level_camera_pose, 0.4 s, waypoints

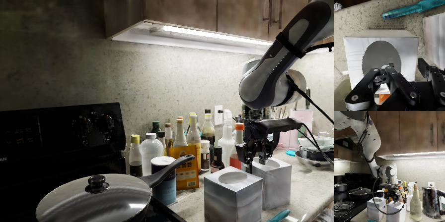R 280 285 662, 3 100 1, -93 3 -38, 51. Camera 396, 0 13 99, 100 3 0
R570571416503600501407503462051

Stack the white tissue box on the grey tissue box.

R570571416503600501407503462026
